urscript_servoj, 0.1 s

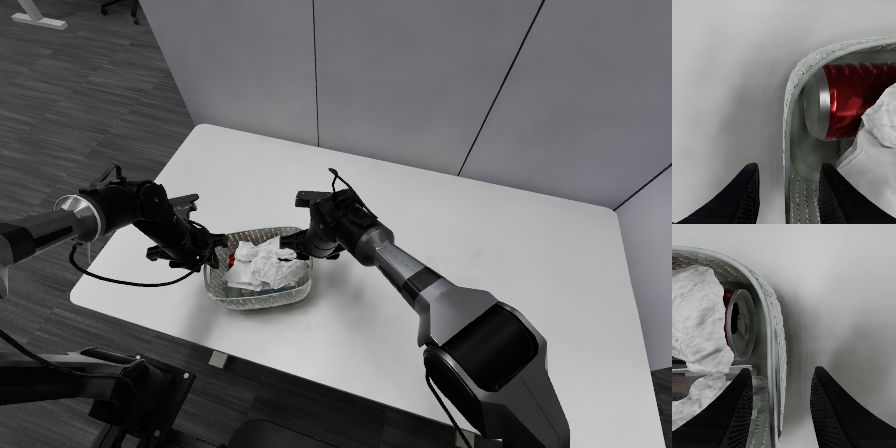R joints 51 128 -105 3 55 27, 317 99 98, 14 28 -95, 39 -90 -20, 29. L joints 5 81 -40 -11 50 -10, 229 295 101, 5 -13 -99, 41 -90 14, 30. Camera 25 -39 703, 52 16 -84, 29 -96 0
servoj([0.8818, 2.2256, -1.8269, 0.0484, 0.9530, 0.4660]) # right
rq_move(181) # right
servoj([0.0852, 1.4080, -0.7025, -0.1866, 0.8700, -0.1665]) # left
rq_move(178) # left

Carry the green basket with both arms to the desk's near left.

servoj([0.8832, 2.1965, -1.8279, 0.0470, 0.9703, 0.4585]) # right
rq_move(178) # right
servoj([0.0915, 1.3897, -0.7251, -0.1809, 0.9174, -0.1762]) # left
rq_move(177) # left
